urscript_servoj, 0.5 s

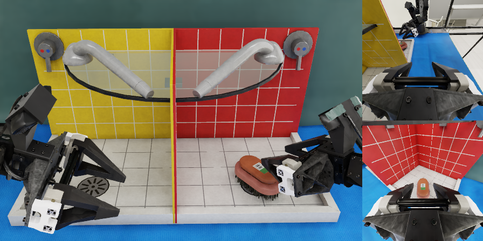R joints 18 -1 66 80 -66 -26, 106 -178 117, 77 57 -29, 60 -80 0, 61. L joints -15 -15 62 -31 -30 22, -44 95 165, 1 -94 -35, -100 -1 -1, 62. Camera -407 -1 508, 85 1 -52, 0 -100 0
servoj([0.3083, -0.0174, 1.1567, 1.3946, -1.1560, -0.4494]) # right
rq_move(7) # right
servoj([-0.2683, -0.2642, 1.0863, -0.5325, -0.5168, 0.3822]) # left
rq_move(3) # left

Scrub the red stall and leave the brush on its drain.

halt
